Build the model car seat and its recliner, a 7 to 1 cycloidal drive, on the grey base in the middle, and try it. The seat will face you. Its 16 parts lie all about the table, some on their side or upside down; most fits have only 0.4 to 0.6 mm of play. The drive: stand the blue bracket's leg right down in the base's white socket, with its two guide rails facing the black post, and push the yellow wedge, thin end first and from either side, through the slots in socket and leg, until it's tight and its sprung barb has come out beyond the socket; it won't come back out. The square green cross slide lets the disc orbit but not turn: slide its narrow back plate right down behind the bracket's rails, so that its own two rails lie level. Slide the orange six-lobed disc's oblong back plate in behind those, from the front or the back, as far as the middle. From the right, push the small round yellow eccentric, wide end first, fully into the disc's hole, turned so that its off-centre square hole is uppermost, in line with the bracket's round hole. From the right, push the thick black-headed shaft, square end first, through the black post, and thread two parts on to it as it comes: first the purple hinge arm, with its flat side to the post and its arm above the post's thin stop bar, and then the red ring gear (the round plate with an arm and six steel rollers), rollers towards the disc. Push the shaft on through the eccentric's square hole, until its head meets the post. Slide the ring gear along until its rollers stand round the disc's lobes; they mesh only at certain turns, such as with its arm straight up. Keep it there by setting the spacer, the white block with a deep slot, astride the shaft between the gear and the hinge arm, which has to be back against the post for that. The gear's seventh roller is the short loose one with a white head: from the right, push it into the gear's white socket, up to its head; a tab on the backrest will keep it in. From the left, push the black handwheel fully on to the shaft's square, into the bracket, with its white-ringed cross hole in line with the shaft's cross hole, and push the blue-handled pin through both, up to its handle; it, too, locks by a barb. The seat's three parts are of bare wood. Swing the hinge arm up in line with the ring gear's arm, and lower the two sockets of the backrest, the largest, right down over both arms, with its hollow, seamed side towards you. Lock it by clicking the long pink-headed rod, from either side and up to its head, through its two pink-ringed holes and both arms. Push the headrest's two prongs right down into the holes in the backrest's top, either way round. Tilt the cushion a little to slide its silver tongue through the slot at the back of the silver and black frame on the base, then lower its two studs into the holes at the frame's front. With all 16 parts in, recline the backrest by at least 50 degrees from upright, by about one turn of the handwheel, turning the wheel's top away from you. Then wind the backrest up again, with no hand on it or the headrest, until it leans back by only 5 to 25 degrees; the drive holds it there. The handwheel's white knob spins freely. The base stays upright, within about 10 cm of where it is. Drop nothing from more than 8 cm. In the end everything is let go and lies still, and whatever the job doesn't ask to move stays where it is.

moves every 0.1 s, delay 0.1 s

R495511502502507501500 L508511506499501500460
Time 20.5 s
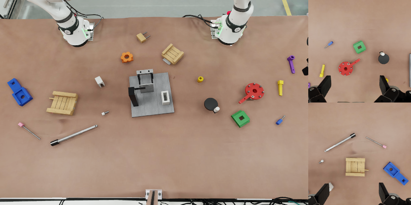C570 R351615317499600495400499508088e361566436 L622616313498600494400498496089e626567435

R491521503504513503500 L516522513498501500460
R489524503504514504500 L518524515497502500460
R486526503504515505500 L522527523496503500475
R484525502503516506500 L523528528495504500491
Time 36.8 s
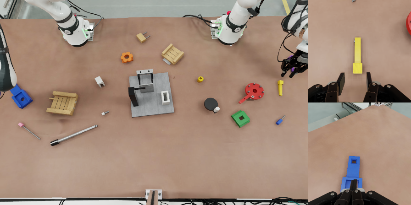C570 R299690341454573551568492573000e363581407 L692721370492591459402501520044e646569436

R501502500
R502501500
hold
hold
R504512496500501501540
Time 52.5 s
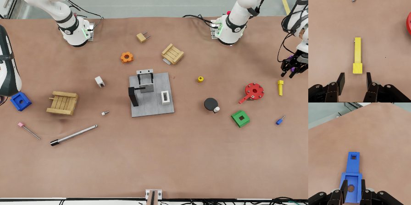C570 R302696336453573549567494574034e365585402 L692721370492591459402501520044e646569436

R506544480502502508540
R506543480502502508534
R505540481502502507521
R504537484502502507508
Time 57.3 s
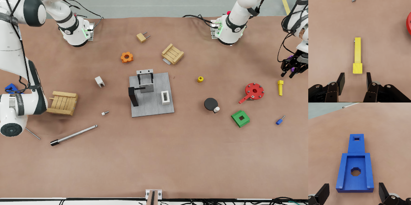C570 R301726331445563554570500571088e369608385 L692721370492591459402501520044e646569436

R495506503
R493507504
R493507505
R493507504
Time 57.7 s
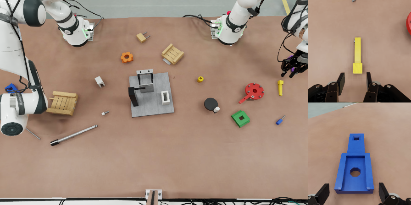C570 R301727332445563554570499572088e369608385 L692721370492591459402501520044e646569436

R493506503
R494505503
R493506503
R492507503
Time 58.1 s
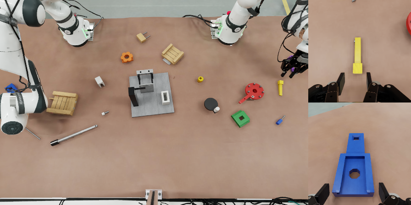C570 R300728333445563554570499572088e369608385 L692721370492591459402501520044e646569436

R491508504
R490508504
R492506503
R492506503
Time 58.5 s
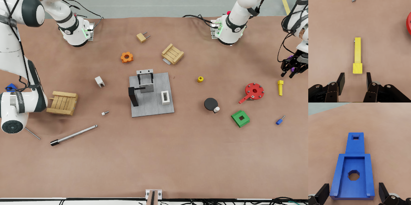C570 R298730335445564554570499572088e368608385 L692721370492591459402501520044e646569436

R492507503
R492506502
R491507502
R490507502
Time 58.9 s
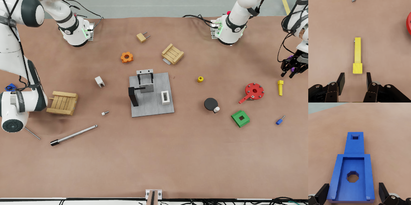C570 R297731336446564554570498572088e368608385 L692721370492591459402501520044e646569436

R491506501
R492504500
R493503499
R494503498
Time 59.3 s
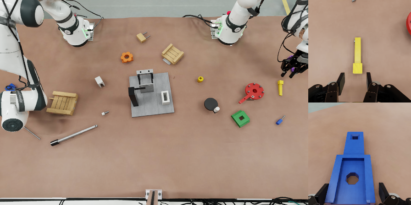C570 R297732337446564554570498572088e367608385 L692721370492591459402501520044e646569436

R494503498
R494503498
R495503498
R496503498
R497503498
R498503498
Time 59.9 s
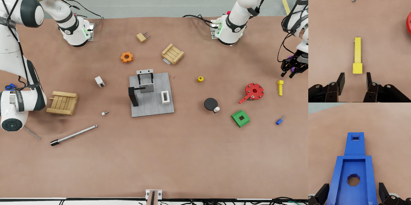C570 R295732337446564554570499571088e367608385 L692721370492591459402501520044e646569436

R499502497
R500500496
R500499496
R500498496
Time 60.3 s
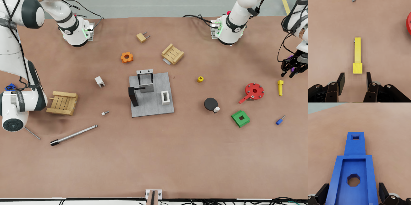C570 R295733337445563554570500571088e367609384 L692721370492591459402501520044e646569436

R500499498
hold
hold
R501500502
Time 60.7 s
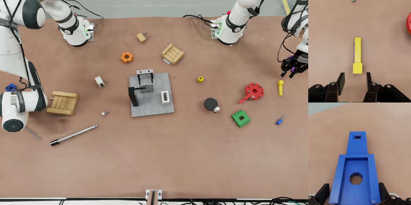C570 R295733336444563554570500572088e368610384 L692721370492591459402501520044e646569436

R501499502
R501499502
R501499502
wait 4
R501500500499500499460
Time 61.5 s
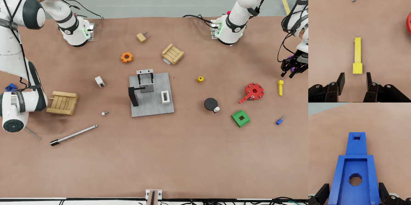C570 R295733336444563554570500572088e368610384 L692721370492591459402501520044e646569436

R501500500499500499460
R501500500499500499460
R501500500499500499460
R501500500499500499460
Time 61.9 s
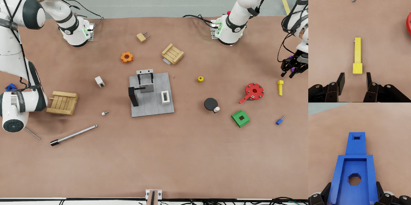C570 R295733336444563554570500572077e368610384 L692721370492591459402501520044e646569436

R501500500499500499460
hold
hold
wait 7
R502500502
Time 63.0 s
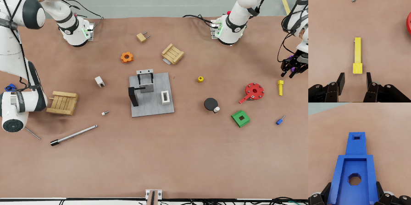C570 R295733336444563554570500572077e368610384 L692721370492591459402501520044e646569436

R502501502
R502501502
R501501502
R501501502
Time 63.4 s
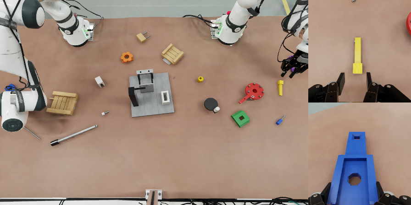C570 R295733336444564553570501572077e367609384 L692721370492591459402501520044e646569436

R501501502
R501500502
R501500502
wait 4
R501498500
R501496500
R501493500
R501490500
R500487500
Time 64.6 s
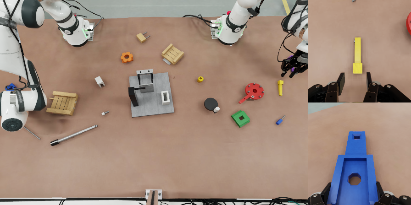C570 R295733336445564553570500571077e367609385 L692721370492591459402501520044e646569436

R499484500
R498482500
R498481501
R497483501
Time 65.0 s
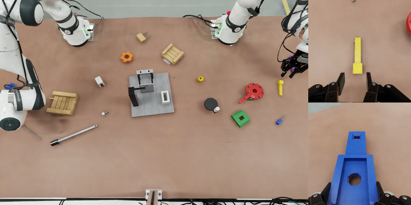C570 R296731336446566553570500571077e367607385 L692721370492591459402501520044e646569436

R497486502503500501490
R496489502503500502490
R496491502503499502490
R496491501503499502490
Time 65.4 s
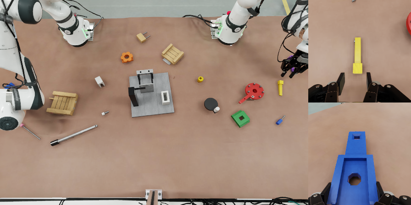C570 R296729336447566553571500571077e367606386 L692721370492591459402501520044e646569436

R496491501503499502490
R496492500502499502490
R496493498
R496494497
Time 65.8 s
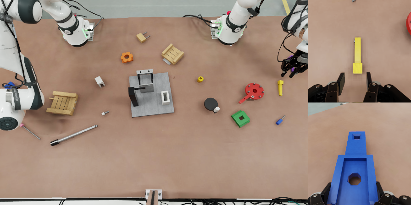C570 R296728337447565554571499571077e367605386 L692721370492591459402501520044e646569436

R496496497
R497497497
R497499497
R497499498
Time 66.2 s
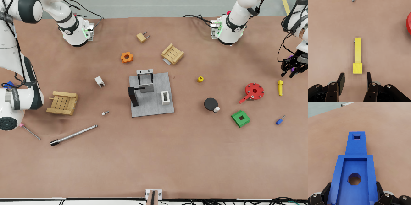C570 R296727337447565554571499571077e368605387 L692721370492591459402501520044e646569436

R497500498
R497500499
R498501499
R498501499
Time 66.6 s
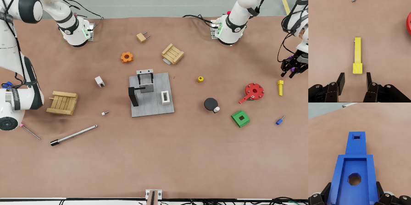C570 R295727337446564554570499572077e368605387 L692721370492591459402501520044e646569436

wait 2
R499502500
R499502500
R499502500
R499502500
R499502500
R499502500
R502483500499500499490
R504463499499499496490
R510440500498497493490
R516422501496495489490
R522413504495494486490
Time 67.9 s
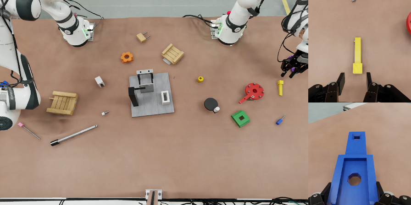C570 R294719335446565553569499572077e367601389 L692721370492591459402501520044e646569436

R526412510495494485490
R522439515496495488490
R518467516498496492490
R513491515499497495490
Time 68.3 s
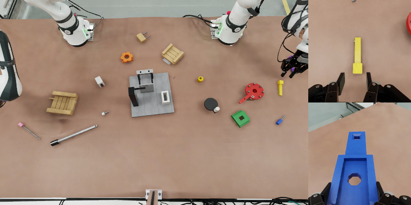C570 R298695333451573548566495575077e365587400 L692721370492591459402501520044e646569436

R509504512501497497490
R508506508501497498490
R507503505500497498490
R506501501499498498490
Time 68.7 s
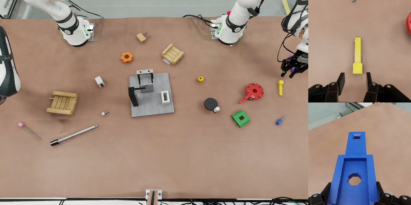C570 R300694336452573548566493575077e365584403 L692721370492591459402501520044e646569436

R503499500
R501497500
R500496501
R500497502
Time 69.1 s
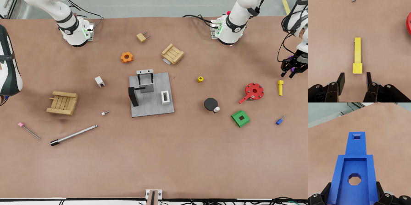C570 R301694336452574547564493576077e366584404 L692721370492591459402501520044e646569436

R501498501
hold
hold
R500502499
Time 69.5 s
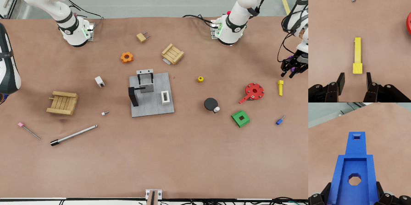C570 R301693336453575547564493576077e365582405 L692721370492591459402501520044e646569436

R500502499
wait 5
R505478499499498497490
R509455499497497493490
R515432499496496490490
R519416502496496488490
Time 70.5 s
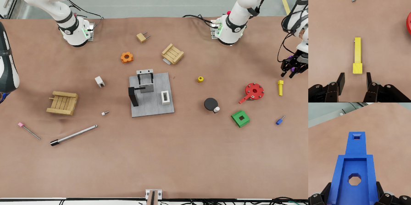C570 R301689335454576545562492578077e365580408 L692721370492591459402501520044e646569436

R526411504496496486490
R531414505496496486490
R539422504496496485490
R546429502496496485490
